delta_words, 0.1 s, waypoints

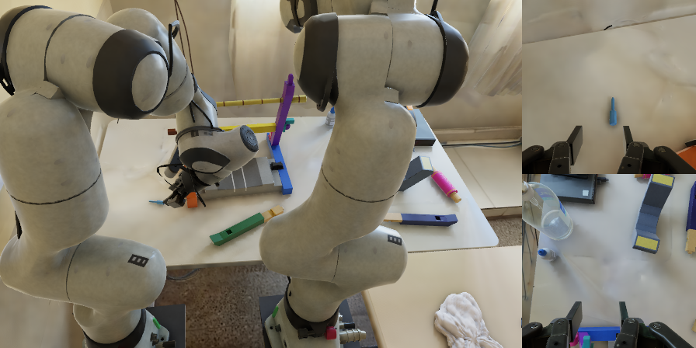R 257 601 917, 25 97 1, 18 -3 -98, 43. L -203 850 673, -62 78 13, 17 -4 99, 48. Camera 922, 5 74 67, 100 -7 0

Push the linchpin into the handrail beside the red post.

R down 1 away 1 tipaway 0 close 1 L right 1 down 9 away 12 tipnear 1 tipleft 1 open 1
